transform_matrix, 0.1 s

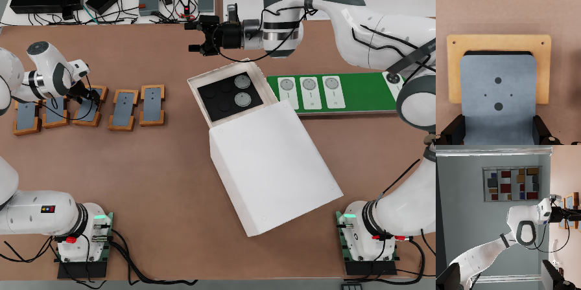R 525 111 402, -2 100 0, 0 0 -100, 89. L 512 593 33, 0 -1 -100, -12 -99 1, 73. Camera -76 3 1047, 35 2 -94, -1 -100 -2
right matrix: 1.000 -0.004 -0.017 0.525 0.017 -0.004 1.000 0.111 -0.004 -1.000 -0.004 0.402; gripper: 0.089
left matrix: 0.993 -0.115 -0.004 0.512 -0.115 -0.993 -0.007 0.593 -0.003 0.007 -1.000 0.033; gripper: 0.073

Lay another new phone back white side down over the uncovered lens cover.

right matrix: 1.000 -0.003 -0.015 0.525 0.015 -0.004 1.000 0.111 -0.003 -1.000 -0.004 0.402
left matrix: 0.994 -0.114 -0.002 0.512 -0.114 -0.993 -0.008 0.593 -0.001 0.008 -1.000 0.033; gripper: 0.084
